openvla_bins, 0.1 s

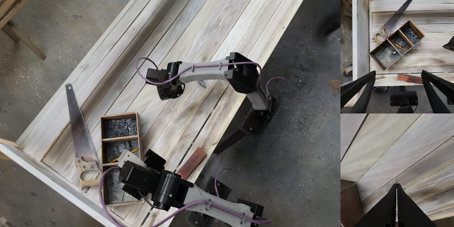R -9 -81 1172, -9 26 96, 96 -25 15, 1. L -101 183 837, -39 -2 92, 55 -80 22, 90. Camera 1169, 0 -27 -96

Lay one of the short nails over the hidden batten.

127 119 131 127 131 140 0 128 128 128 128 128 128 255
